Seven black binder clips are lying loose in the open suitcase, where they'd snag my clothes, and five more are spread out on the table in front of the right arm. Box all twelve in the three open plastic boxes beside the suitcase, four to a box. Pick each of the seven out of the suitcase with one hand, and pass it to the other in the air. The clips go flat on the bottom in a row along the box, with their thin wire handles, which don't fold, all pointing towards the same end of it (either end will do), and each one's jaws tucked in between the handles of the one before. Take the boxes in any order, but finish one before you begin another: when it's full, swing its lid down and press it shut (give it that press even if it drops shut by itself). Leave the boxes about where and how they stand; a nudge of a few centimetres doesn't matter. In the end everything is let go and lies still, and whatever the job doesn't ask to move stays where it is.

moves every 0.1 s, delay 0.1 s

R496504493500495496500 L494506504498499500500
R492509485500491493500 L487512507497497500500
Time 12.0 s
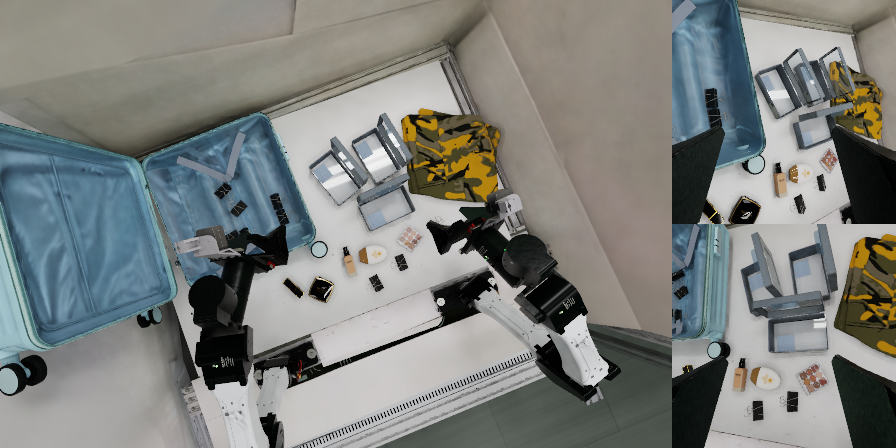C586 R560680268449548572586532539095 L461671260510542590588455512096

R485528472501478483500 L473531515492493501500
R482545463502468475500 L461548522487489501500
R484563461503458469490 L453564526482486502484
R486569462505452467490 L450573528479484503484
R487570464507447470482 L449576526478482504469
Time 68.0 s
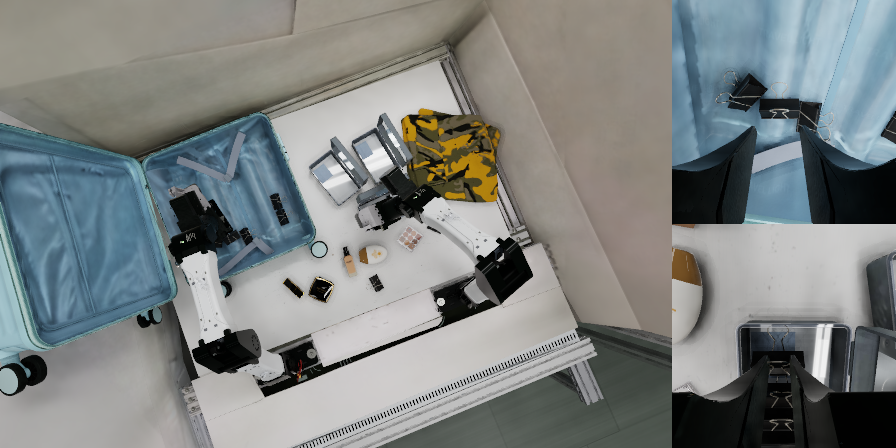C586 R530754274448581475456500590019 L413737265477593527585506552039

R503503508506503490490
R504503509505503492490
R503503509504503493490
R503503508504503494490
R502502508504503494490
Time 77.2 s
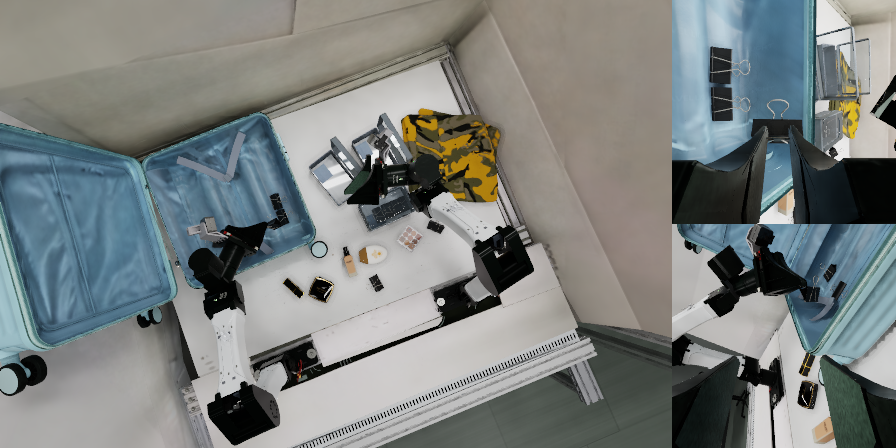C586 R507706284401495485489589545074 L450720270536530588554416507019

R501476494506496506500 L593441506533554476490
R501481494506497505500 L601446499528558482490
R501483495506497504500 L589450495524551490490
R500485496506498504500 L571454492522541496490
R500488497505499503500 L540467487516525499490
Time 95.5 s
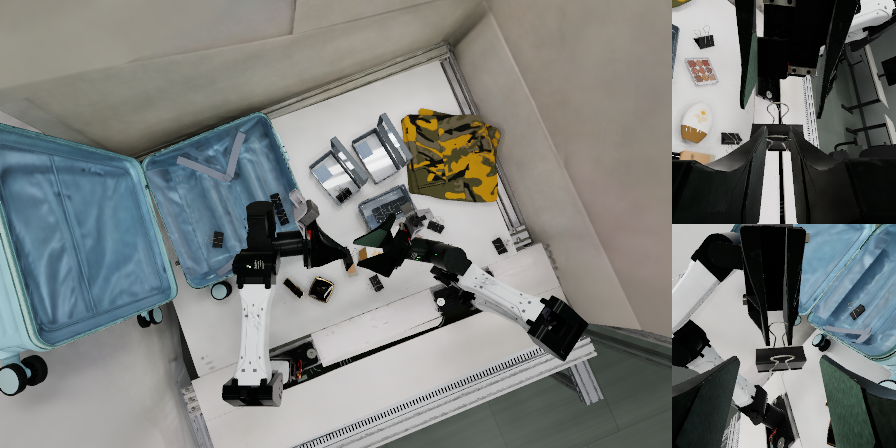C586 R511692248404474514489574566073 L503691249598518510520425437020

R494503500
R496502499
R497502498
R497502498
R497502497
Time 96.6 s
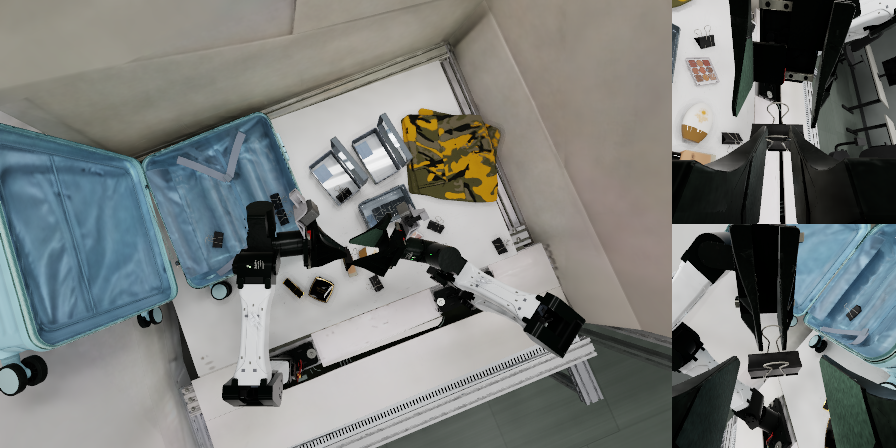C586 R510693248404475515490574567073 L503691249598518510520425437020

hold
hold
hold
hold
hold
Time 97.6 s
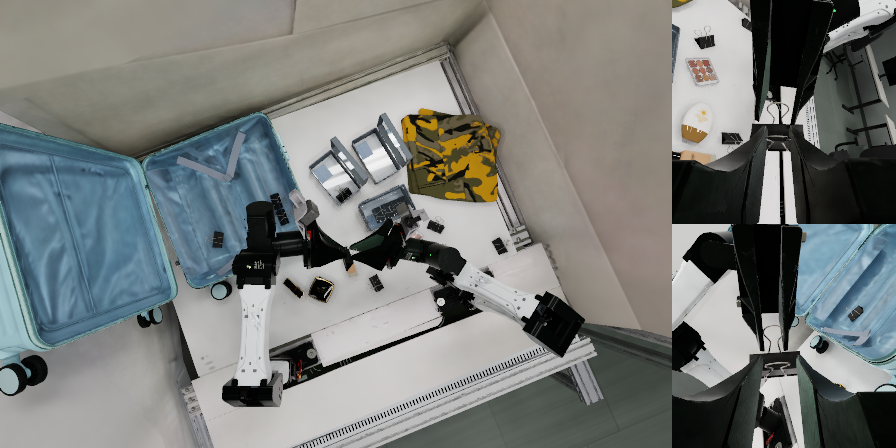C586 R510693248404474514490574567021 L503691249598518511520426436020

R501500501500501500488
R501500501500501500488
R501500501500501500488
L499501500
hold
L499500500499500500521
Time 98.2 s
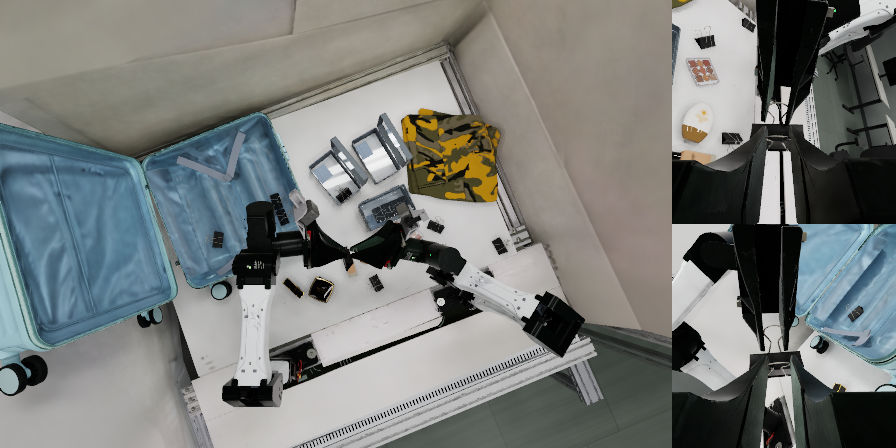C586 R510693248404474514490574567020 L503691249598518511520426436020

L500500499499500500521
R504500501 L497499500499500500519
R507500501 L493498501
R512506510499503496490 L482498508503500503500
R517512518498505491490 L471503516505499505500
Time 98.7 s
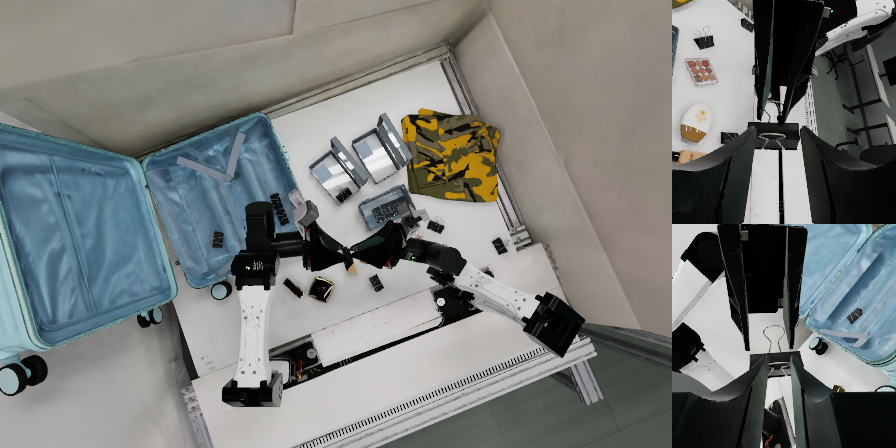C586 R510692248405473515490573568020 L502688249598518511521428434039

R510529540498512479490 L458522533511498513500
R499544554497517469490 L451542542515498519500
R483555564497519457490 L446557547520499527500
R474561572498522449490 L443564548523501532500
R473571575499522440490 L441569544523504535500
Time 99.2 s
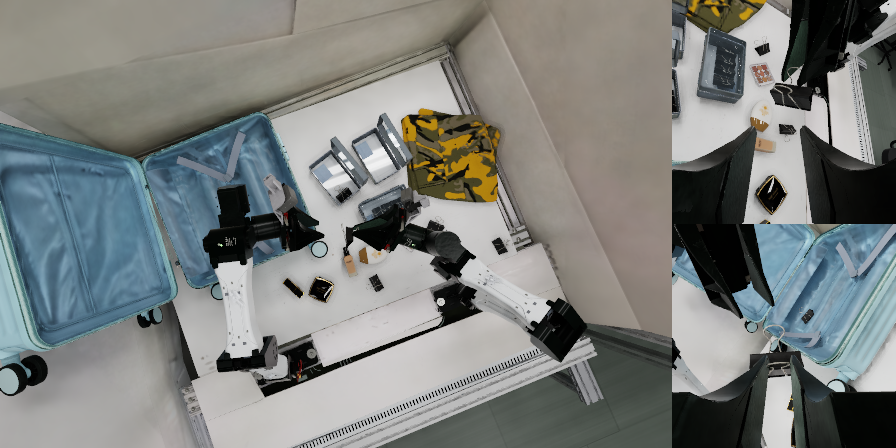C586 R508698267406500534524570568020 L484695266591534522537453420039

R477580573500520434490 L439572543523506536500
R483583565500515431490 L439578538519509536500
R488582556500510431490 L438582534516511536500
R496578548500505434490 L441584530512512534500
R501573542499502438490 L443586526510513532500
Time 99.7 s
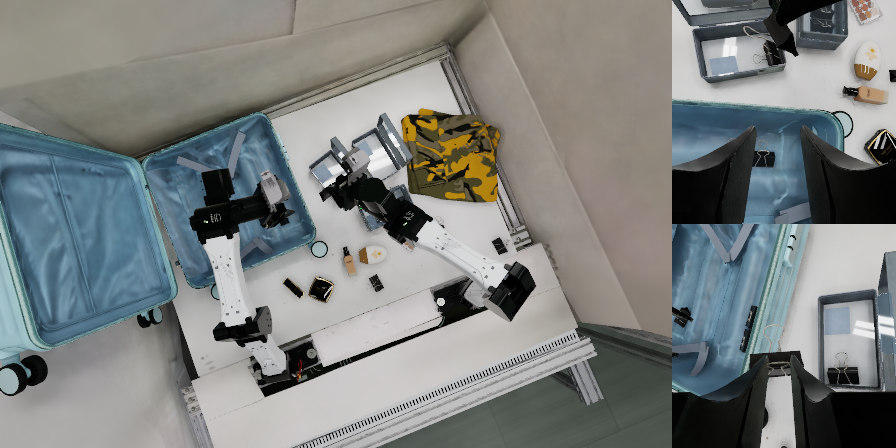C586 R492719296435555552574530560020 L464717282574561529541493409039

R508564531498500447490 L454574520506511525500
R512555522497499455490 L464562517505509519500
R519540508496499467490 L477544511502506512500
R519525500496499477490 L486530507501504507500
R519514494496500486490 L492523502498503503500
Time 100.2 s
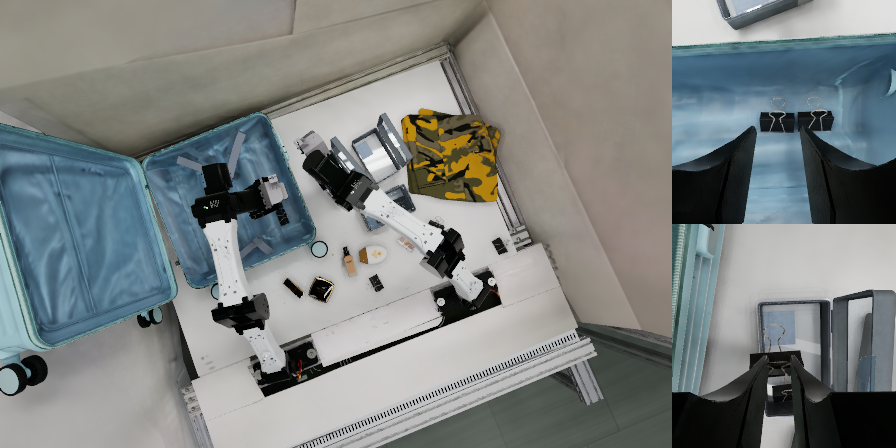C586 R490736307467579552579494560020 L453732287562573528532509406039

R512506494497500492490 L494521501497501502500
R507506496498500495490 L495521500496501501500
R505505496498501496490 L496520498496500501500
R503504497498501497490 L497518498496500500500
R503504497 L497513497497500500500
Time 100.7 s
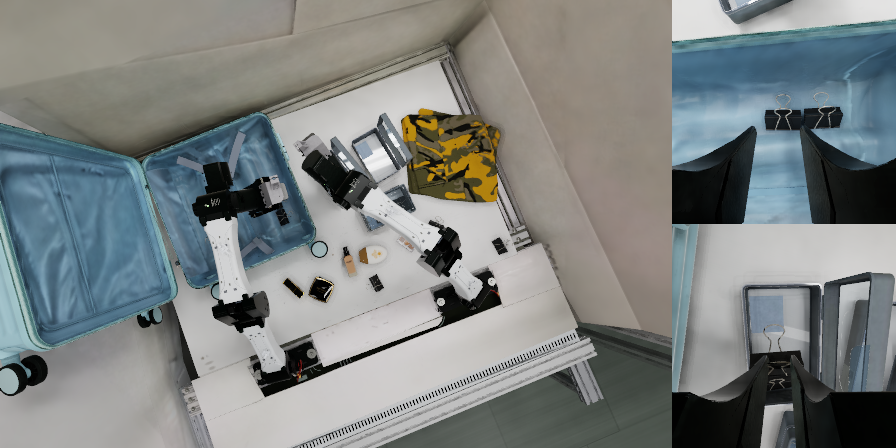C586 R493736307471581551579490561020 L452736288561574527530509405039

R502505497 L498508498
R502508497 L500505498
R501507498 L501503499
R500504499 L502501499
hold
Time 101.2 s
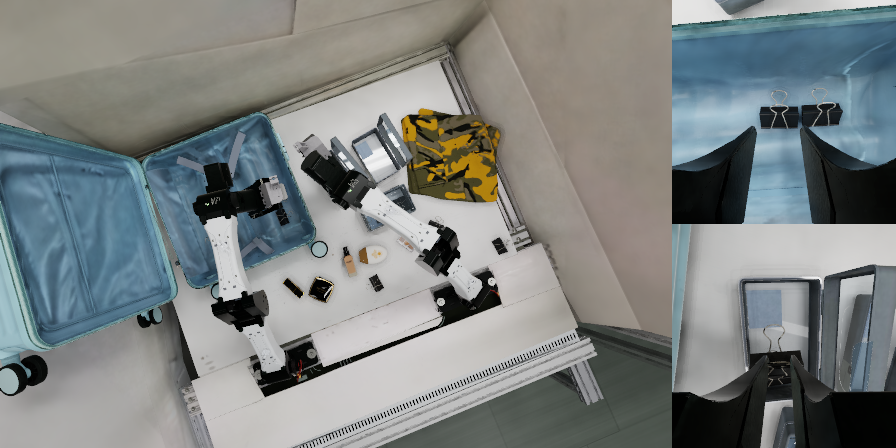C586 R493738306473583549578489561020 L451738287561575525531507405039

R498496501 L501499501
R498496501 L501498501
R498496501 L501498500
L501498500
hold
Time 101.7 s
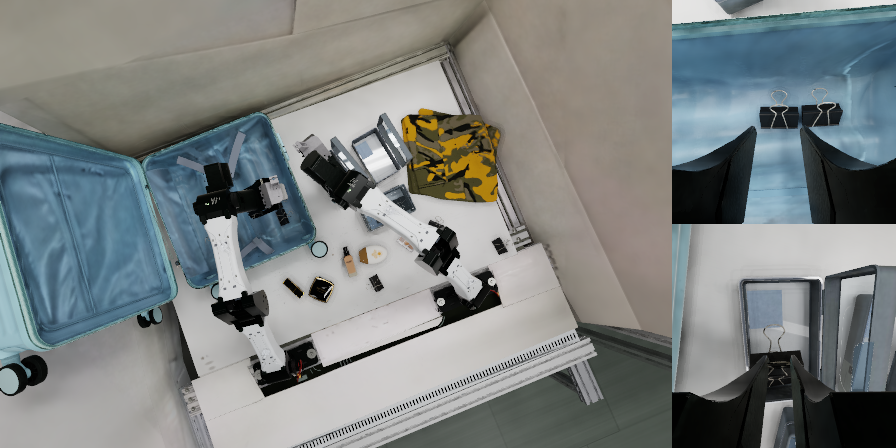C586 R493738306473582550579489561020 L451738287561575525531507405039

L501498500
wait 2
R501504500
R502508501501500501490
R504519500
R507527498
R506521498502501501490
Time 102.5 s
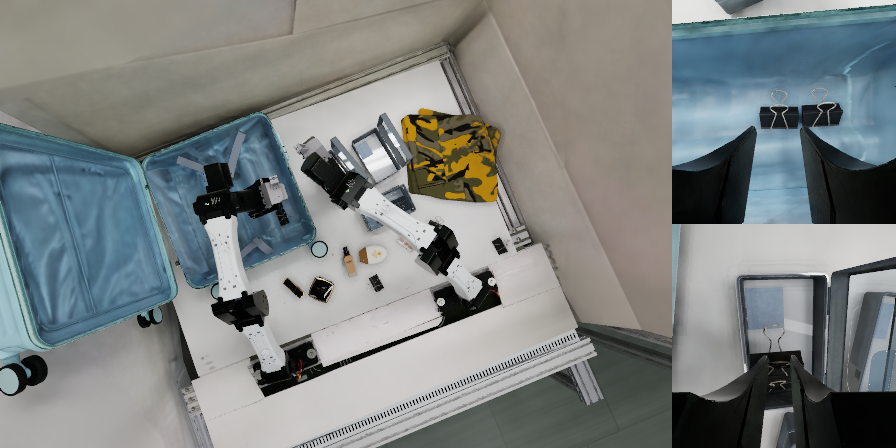C586 R495748305477585547578488561020 L451738287561575525531507405039

R502507500503500504490
R498495502504500506490
R499494500502500505490
R501495498500500502490
R504499495498500500490
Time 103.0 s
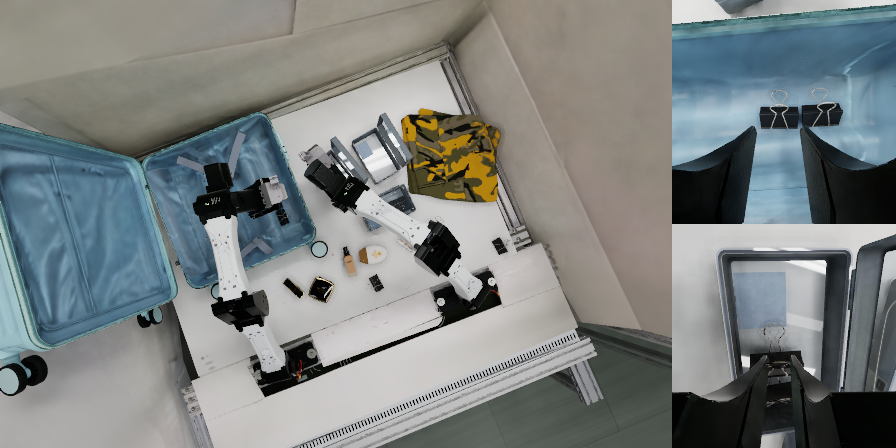C586 R496755304477585547578487561020 L451738287561575525531507405039

R505500494497500499490
R505501493496500499490
R505501493496500499490
R505500493496500499490
R505500494497500499490
R505500494497499498490
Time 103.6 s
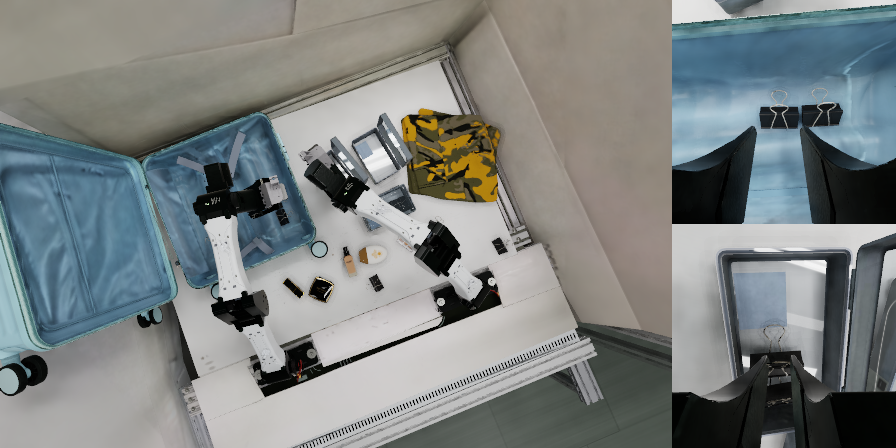C586 R496755304477585547579488560020 L451738287561575525531507405039

R505500494497499499490
R505500494497499499490
R504500495
R504500496
R503500497
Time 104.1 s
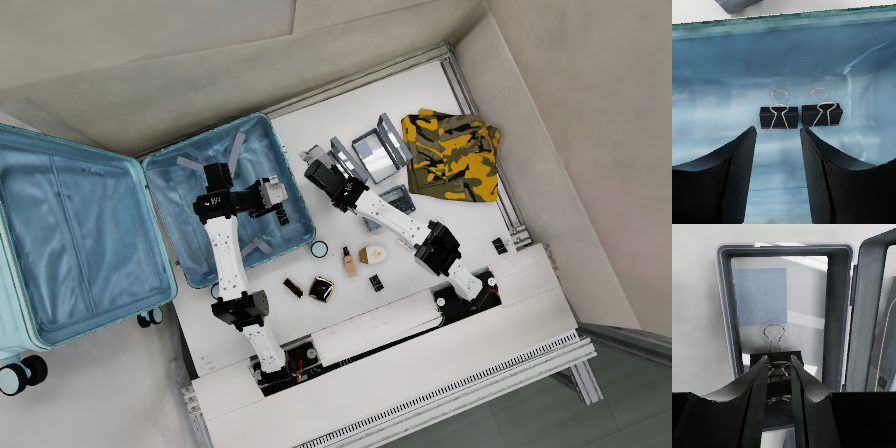C586 R497755303478586545579488561020 L451738287561575525531507405039

R503500498
R502500499
hold
hold
hold
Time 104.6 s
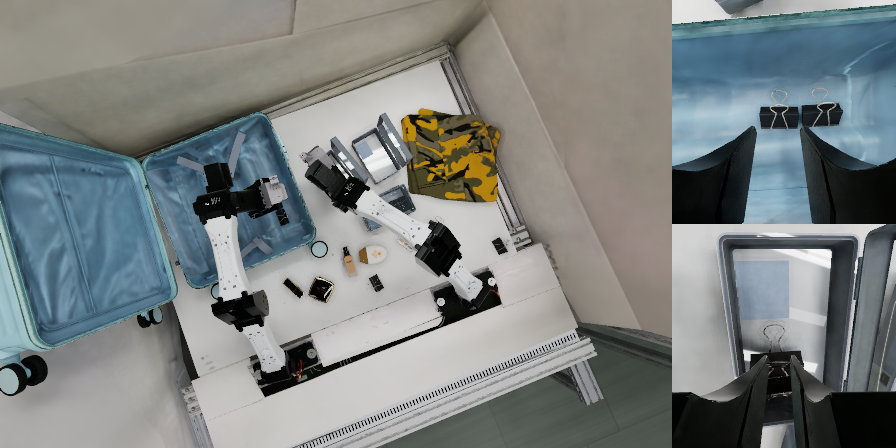C586 R497755302478587544578489561020 L451738287561575525531507405039

hold
hold
hold
hold
R499500501501500500516
R499500501501500500516
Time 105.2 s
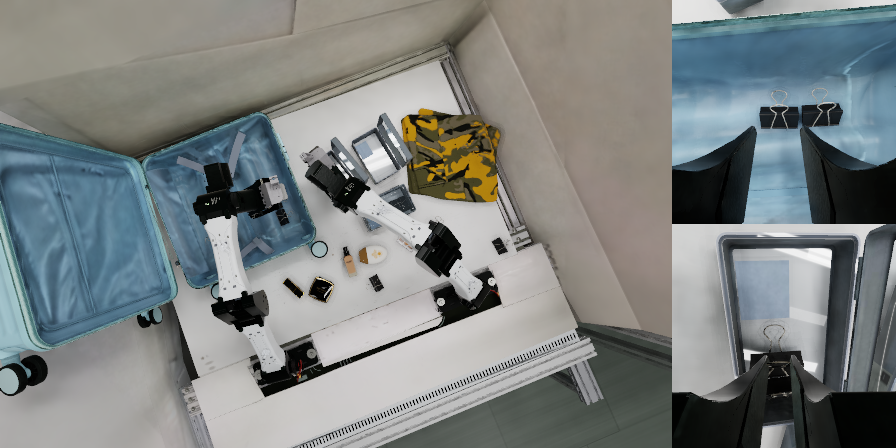C586 R497755302478587544578489561020 L451738287561575525531507405039

R499500501501500500515
R497497503
R496491504
R496486504503501502500
R495474505504501505500
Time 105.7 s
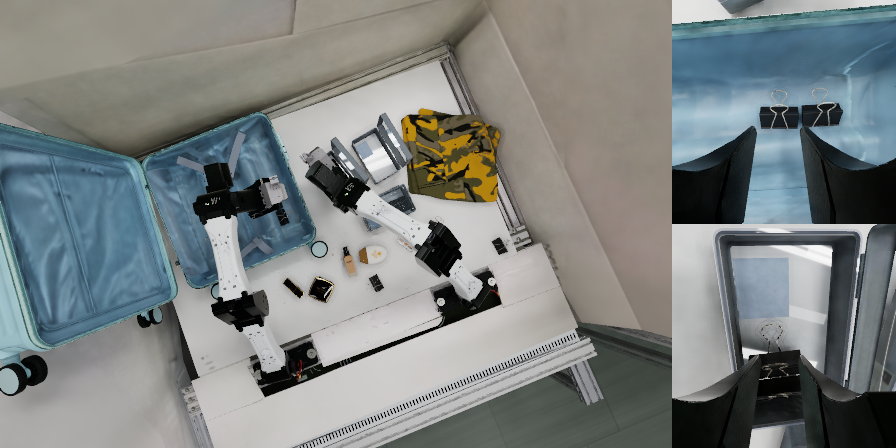C586 R498756301479588543578489561035 L451738287561575525531507405039

R494463506506501507500
R495453501506501508500
R497448495507501508500
R507452483506501507500
R516462471504501504500
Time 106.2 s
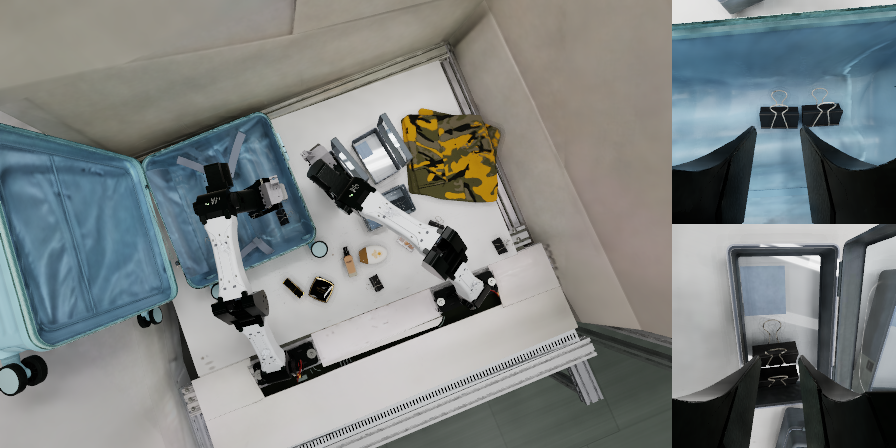C586 R498744300473584547579491561035 L451738287561575525531507405039

R528473464502501502500
R533476466503502503500
R543480470503508504511
R549481474503513504511
R553482478504528504515
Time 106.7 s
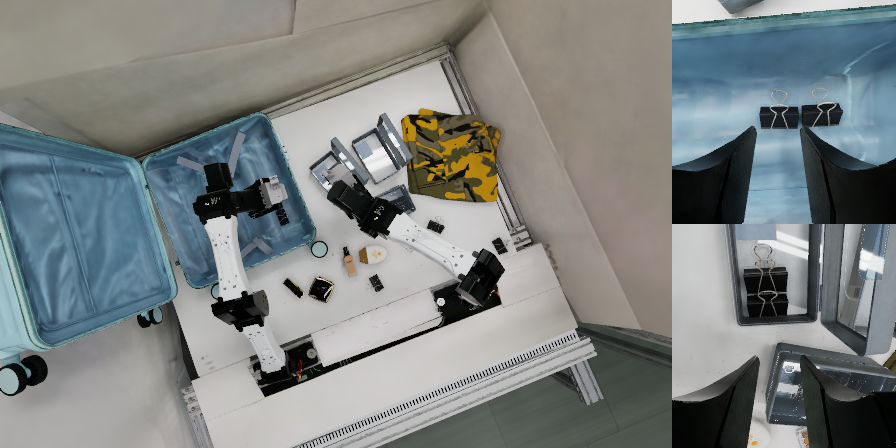C586 R516738284477586545580490560045 L451738287561575525531507405039

R557486480504541503508
R563493482505554502513
R571500481505562499508
R580505483507564498512
R586506484510564497507
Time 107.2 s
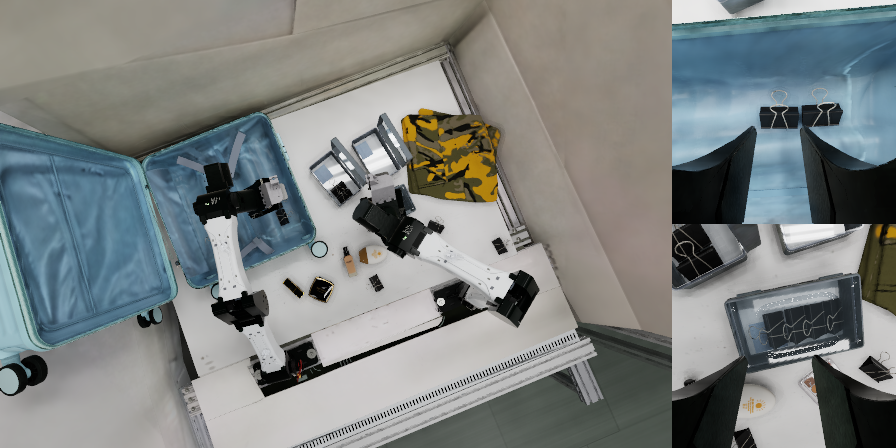C586 R536734276502584554599492510061 L451738287561575525531507405039

R594509488510552497505
R598508492511541497500
R597511503509527497500
R588511510508516497500
R560510515506507497500
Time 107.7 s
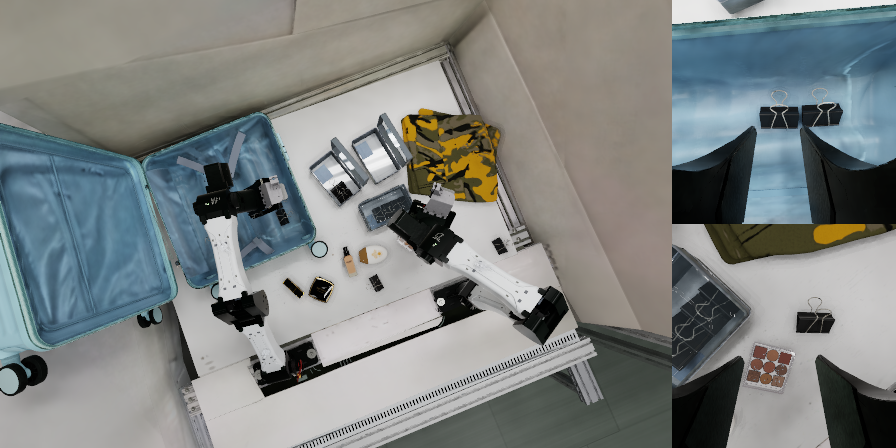C586 R571739270529581551592492461066 L451738287561575525531507405039

R536508517504501497500
R513504516503497497500
R505503512502497497500
R502502508501498497500
R502501506501499497500
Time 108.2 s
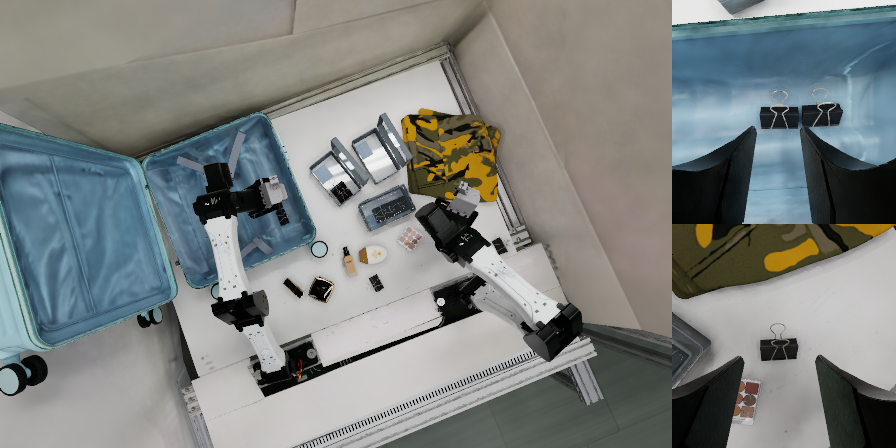C586 R579741273530579554591493460066 L451738287561575525531507405039

R503501505501500497500
R503501504
R503501504
R504502503
R504502503
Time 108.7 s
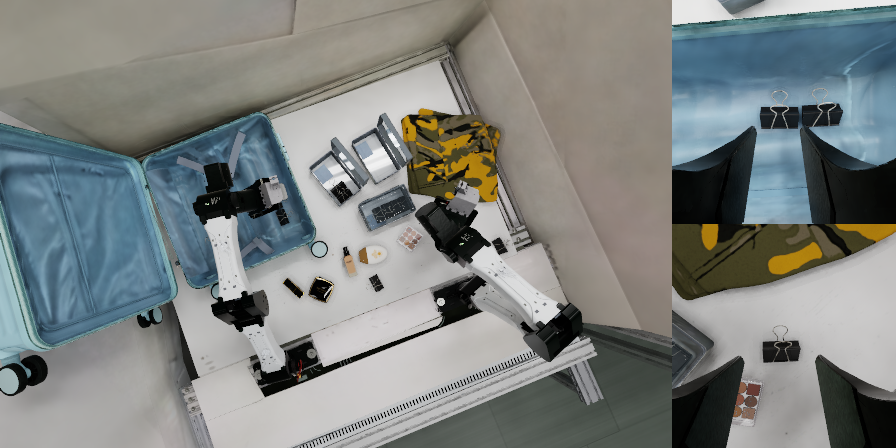C586 R579741274530578555592493461066 L451738287561575526531507405039

R503502502
R502502500
hold
hold
hold
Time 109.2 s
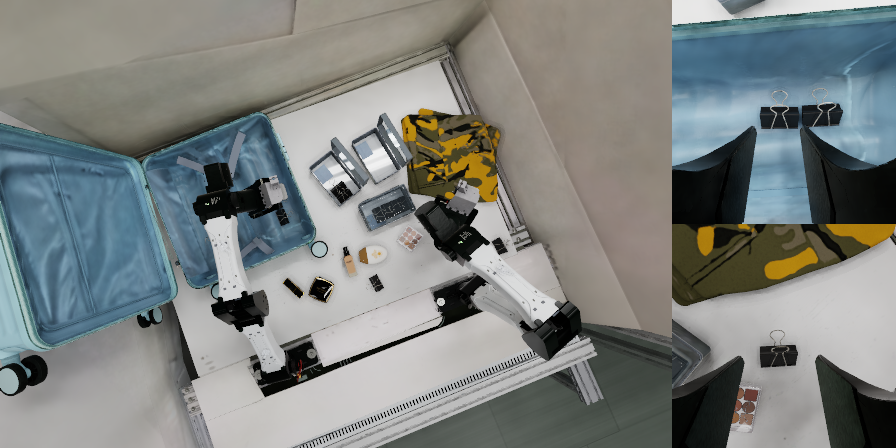C586 R580741275532578555591491460066 L451738287561575526531507405039

hold
R500506499
R501510499
R502521499500499501500
R502529500
R500531501
R497529503501499503500
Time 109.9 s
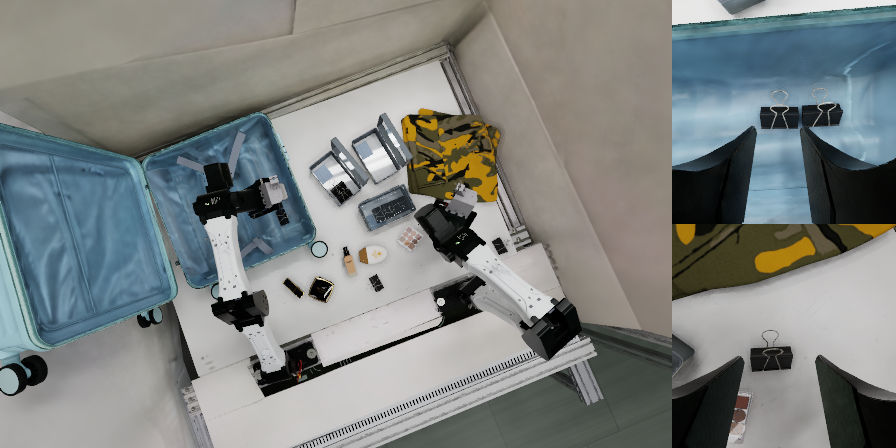C586 R582750272533578553591488461066 L451738287561575526531507405039

R494523506502499504500
R493520506503499504500
R493513506502499504500
R493507505502499504500
R493502505502499503500
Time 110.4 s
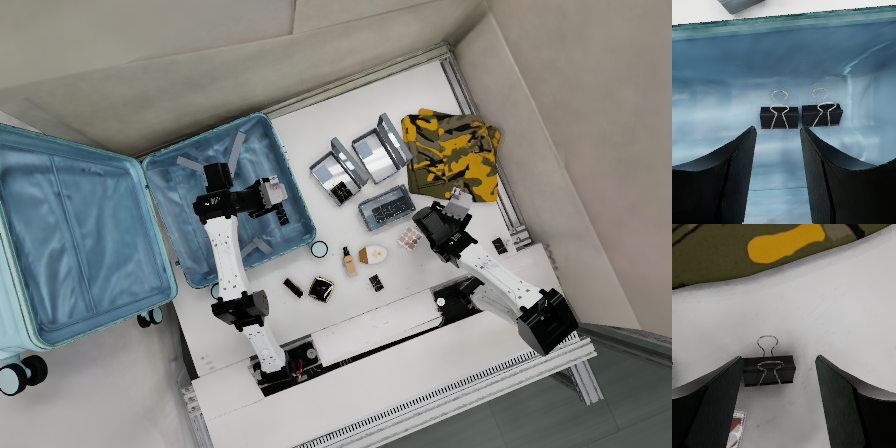C586 R582757273533578554591489461066 L451738287561575526531507405039

R495501503501499503500
R496501501
R497500501
R497500500
R498500500
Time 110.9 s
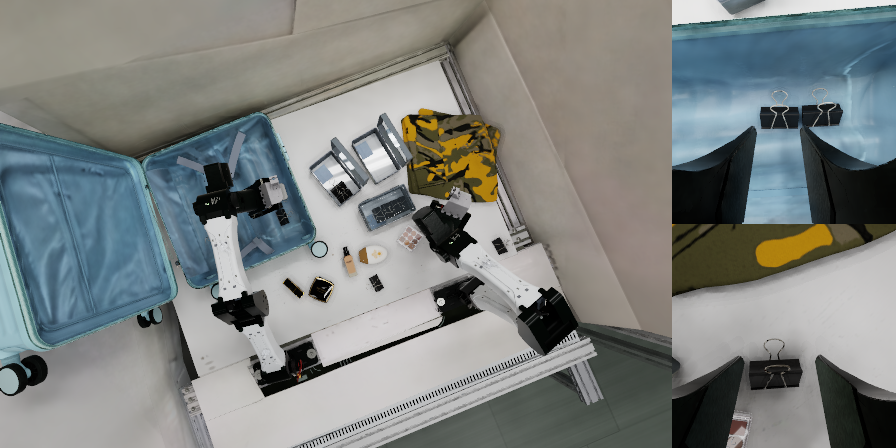C586 R582757274532577555592490461066 L451738287561575526531507405039

R498500499
R498500499
hold
hold
hold
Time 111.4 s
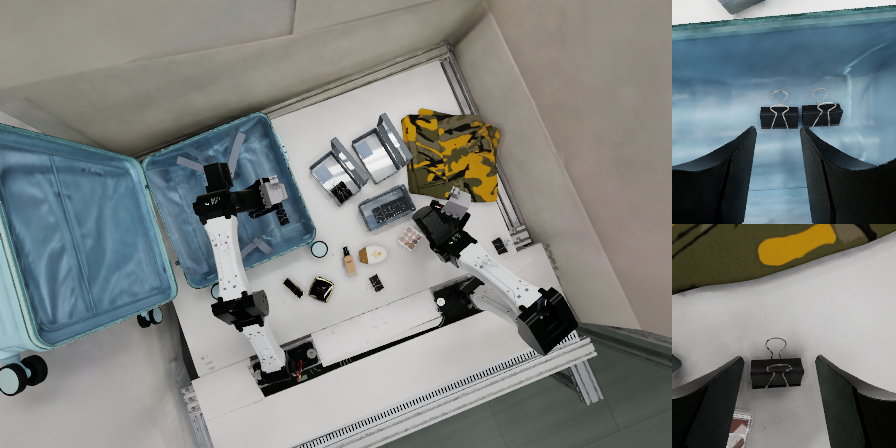C586 R581758273530578555592491462066 L451738287561575526531507405039

hold
hold
R500499500500500500460
R500500501500500500460
R500499501500500500460
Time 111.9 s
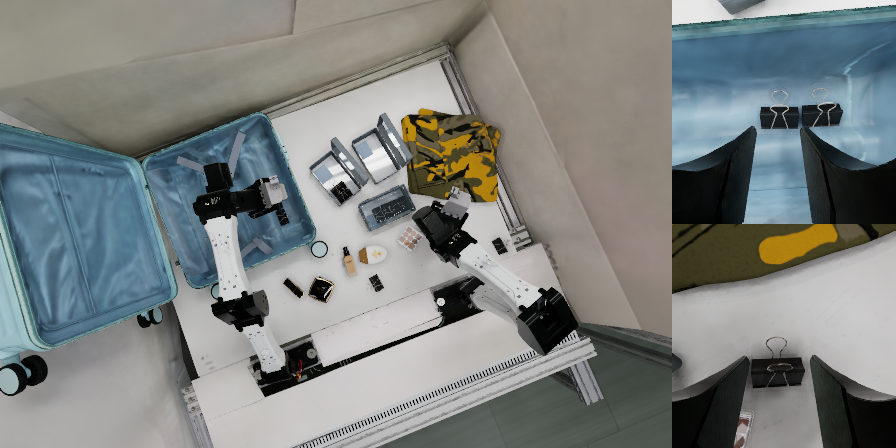C586 R581758273530578555592491462028 L451738287561575526531507405039

R500499500500500500480
R500499500500500500484
R500499500500500500488
R500498500500500500488
R500497500500500500488
R500488501501500500490
R499478501
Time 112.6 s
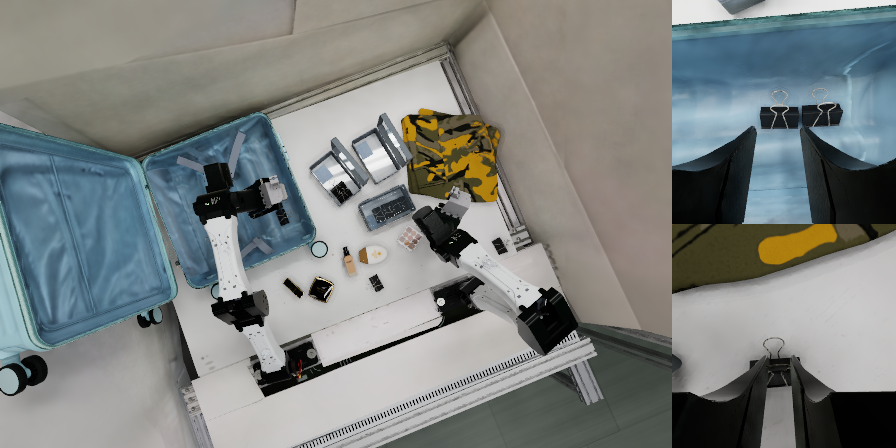C586 R581758273530578554592491462020 L451738287561575526531507405039

R493457507507500505490
R485440513512500510490
R472426519519500516490
R463422521523500519490
R450425521524500520490
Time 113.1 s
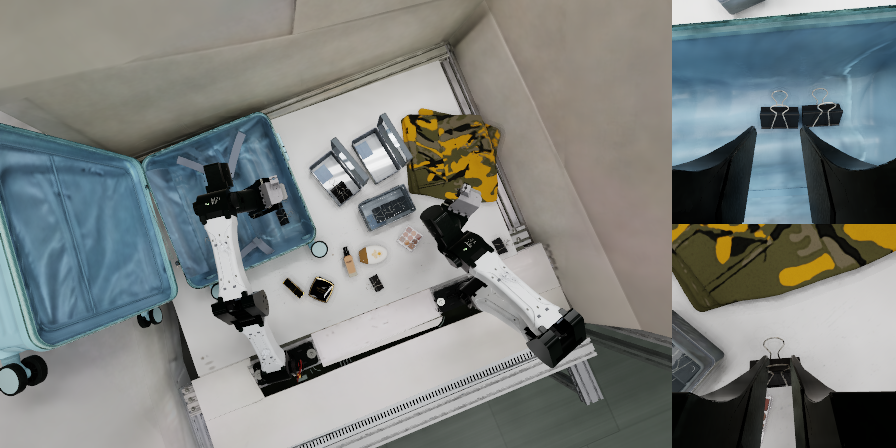C586 R575737278519572566592510462020 L451738287561575526531507405039

R442429521524501519490
R435433523524499517490
R431436526523496515490
R425444528521490511490
R418446530521485509490
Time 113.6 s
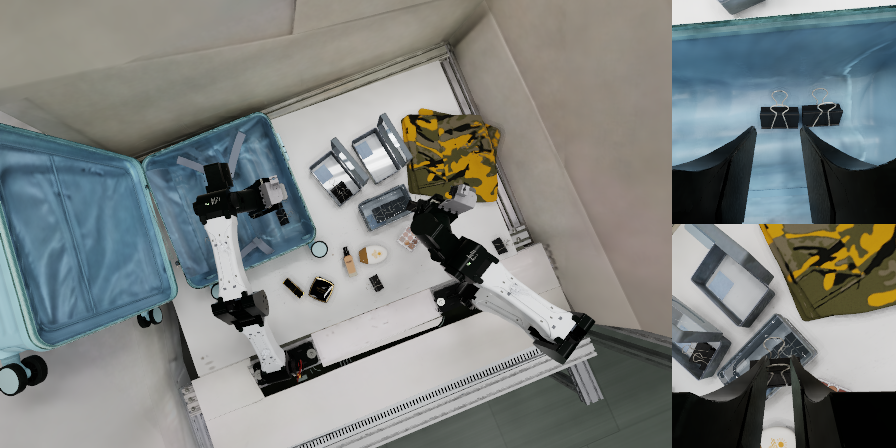C586 R552715284500556583591535476020 L451738287561575526531507405039

R411450531519479504490
R406454530518475499490
R402464531515472494490
R398474529512469490490
R399492528508467486490
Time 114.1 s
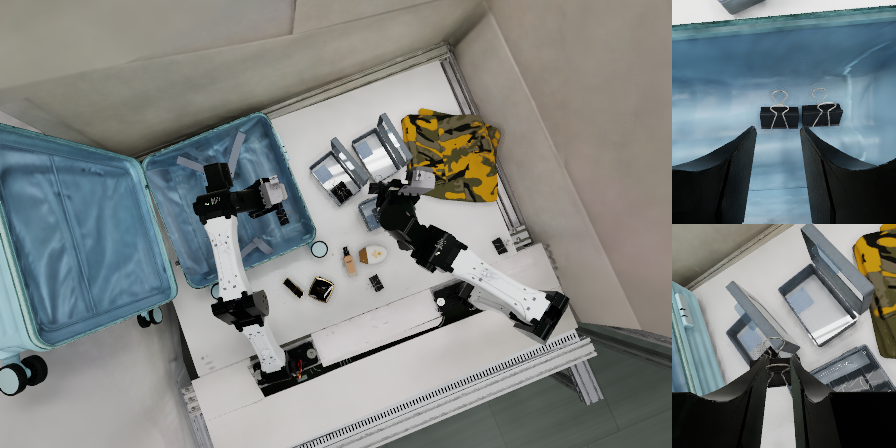C586 R522704295479544587594532507020 L451738287561575526531507405039

R402508527506466482490
R414530526502466479490
R424545525500465476490
R443559523496467475490
R458567522494469474490
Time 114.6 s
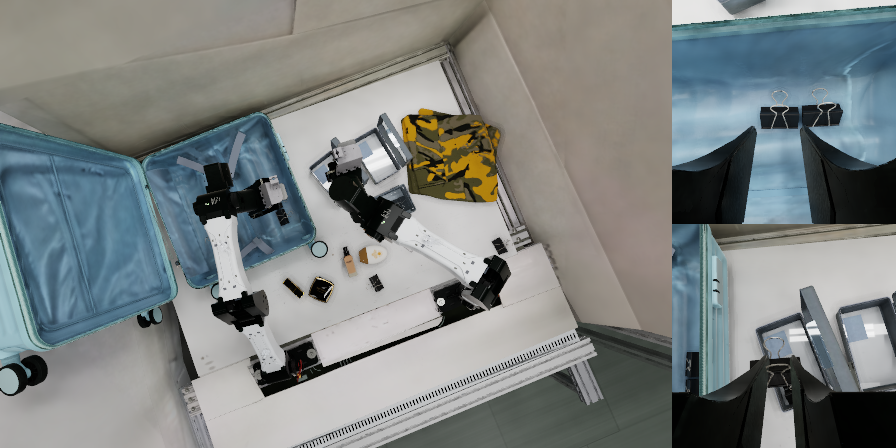C586 R493717305461554575590507542020 L451738287561575526531507405039

R476563519492476476490
R486556516491482479490
R491536508493487486490
R493519503495491492490
R494506499498494497490
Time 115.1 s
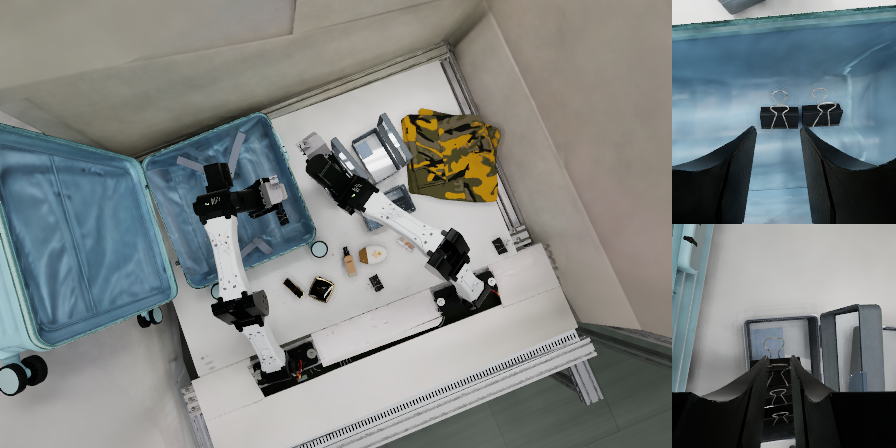C586 R489739311464571560580490560020 L451738287561575526531507405039

R493499501500497500490
R492498503
R492498503
R491498503501499503490
R491499503501499503490
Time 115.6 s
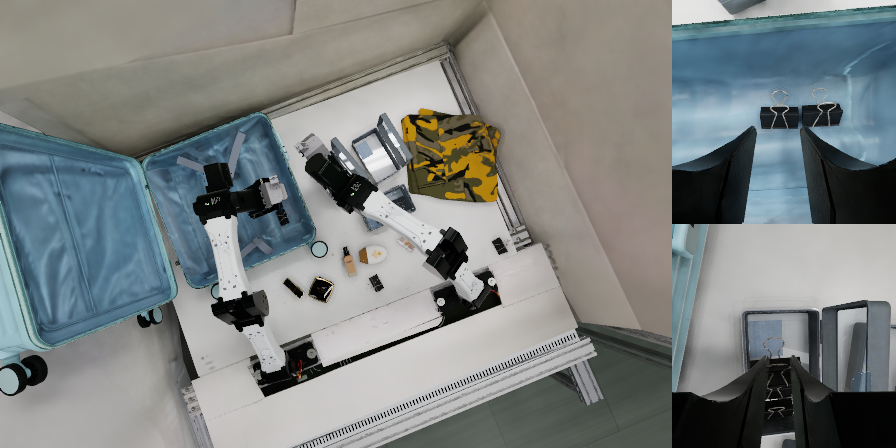C586 R490738311464573559578489561020 L451738287561575526531507405039

R492500503
R493500503
R494499503
R496497502
R497496502
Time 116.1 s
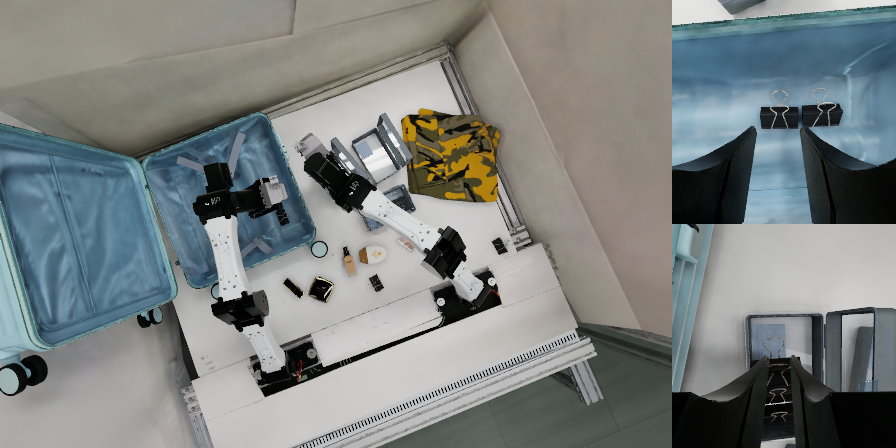C586 R488739311463572558578490562020 L451738287561575526531507405039

R498497501
R499498500
hold
hold
hold
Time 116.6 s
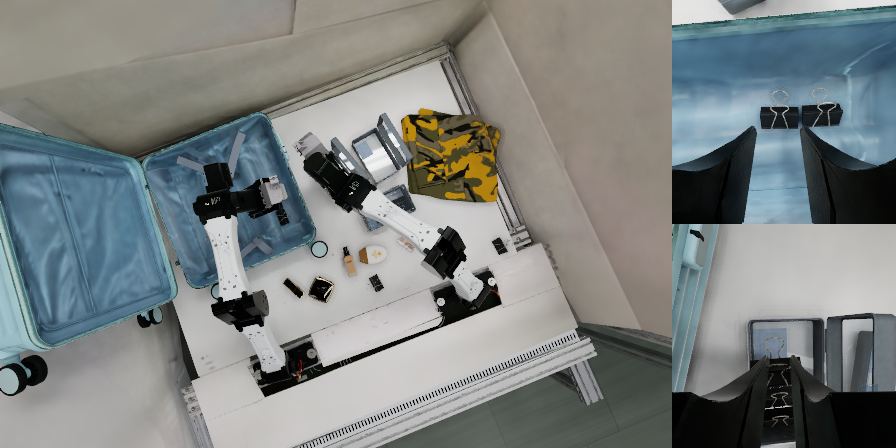C586 R487738312462571559578491562020 L451738287561575526531507405039

hold
R502502500500501499490
R504504501500502498490
R506513500500502497490
R509522500500503496490
R510531498499503495490
R512540496498503494490
R512539494497503494490
R510537494496503494490
R510533494495502494490
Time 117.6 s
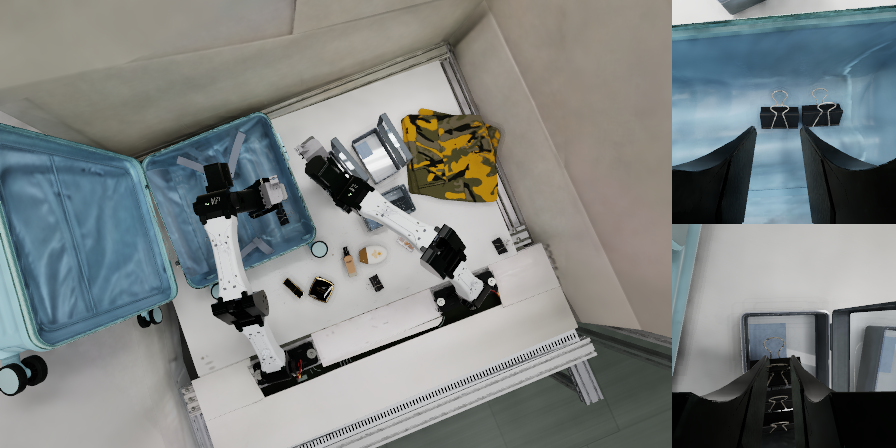C586 R489746311464573558578489562020 L451738287561575526531507405039

R510531493494502493490
R510528493494502493490
R511524492494502494490
R510518493494502495490
R508513493495502496490
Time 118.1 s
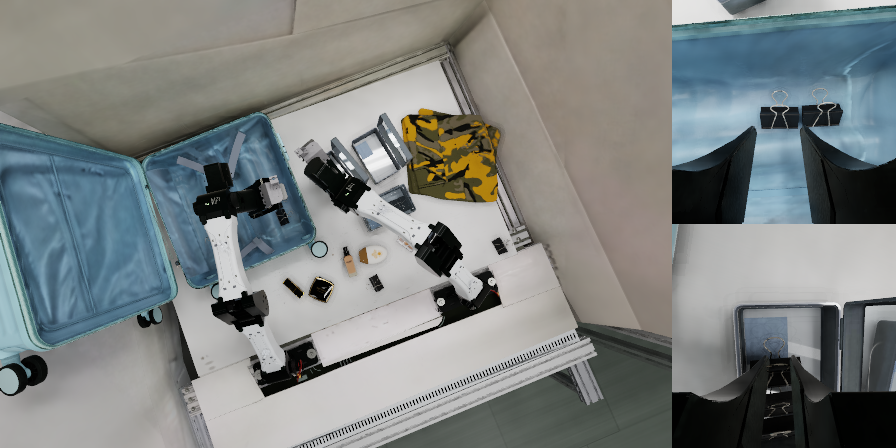C586 R490752310467576556578488562020 L451738287561575526531507405039

R508511494496502497490
R507510495496502497490
R506509495497502497490
R506509495497502497490
R505509496497502498490
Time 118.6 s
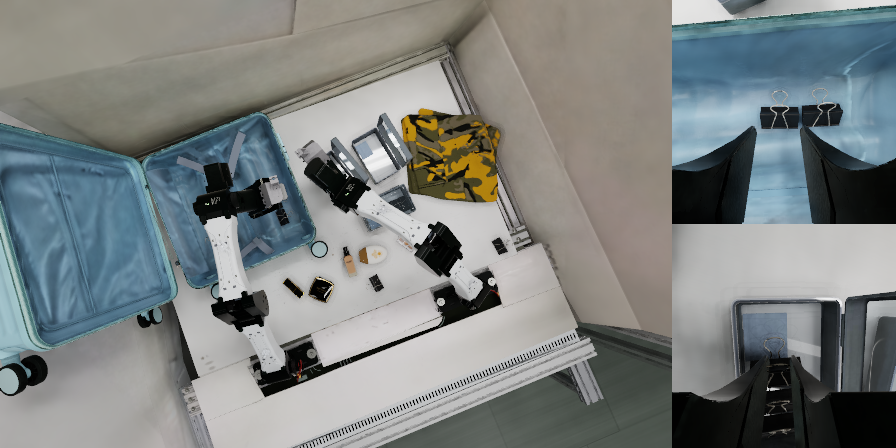C586 R491753309469578555578488562020 L451738287561575526531507405039

R504507497498502498490
R503504498
hold
hold
hold
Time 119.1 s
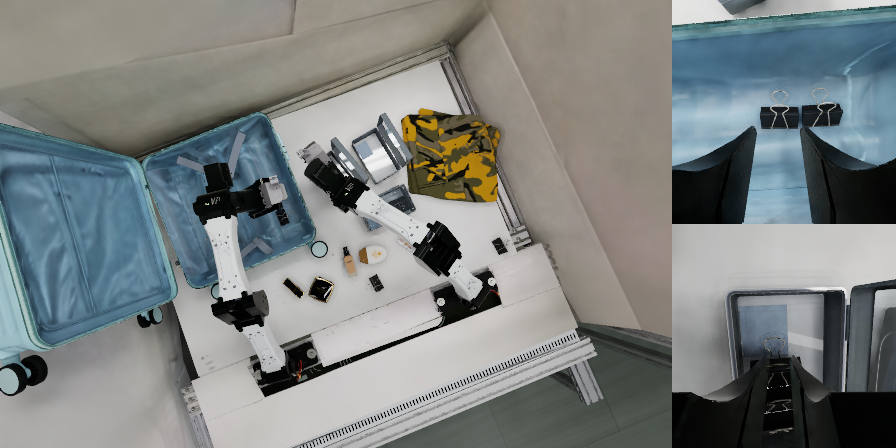C586 R492755308471579553578488561020 L451738287561575526531507405039

hold
hold
hold
hold
hold
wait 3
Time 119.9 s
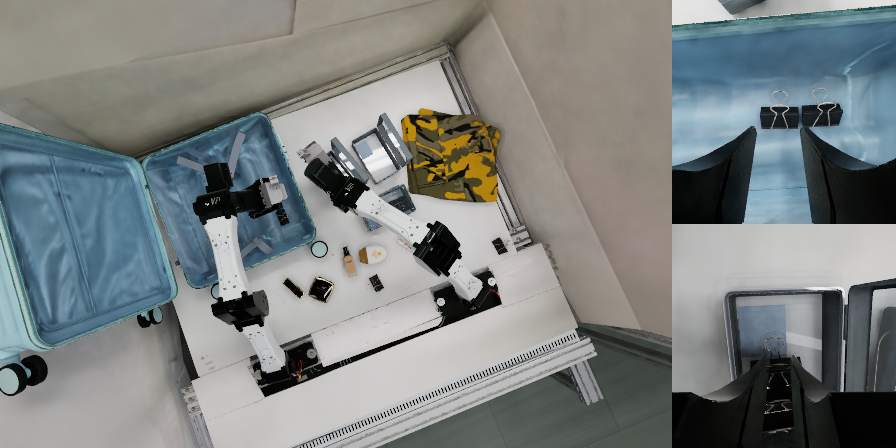C586 R492755309471579554579487560020 L451738287561575526531507405039

R499499500500499500516
R499499500500499500516
R499499500500500500515
hold
R498494500500499501500
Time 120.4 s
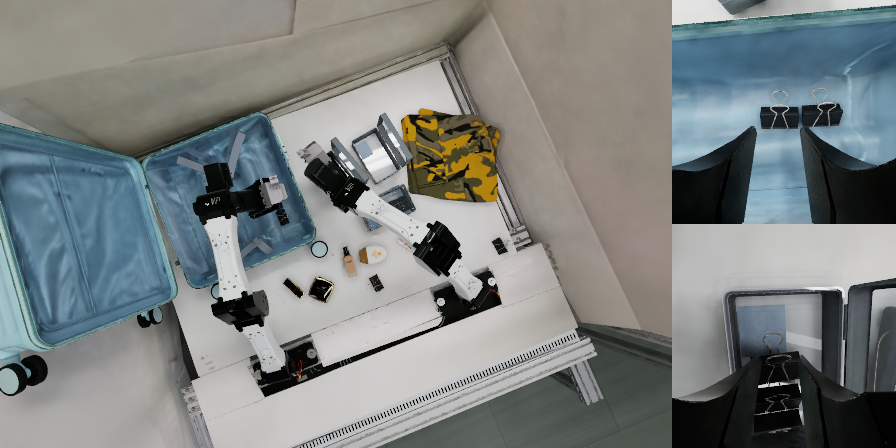C586 R492755309471579554579487560035 L451738287561575526531507405039

R497489501501500502500
R495477502503499504500
R493465502504499506500
R496458497505499508500
R498450491506500509500
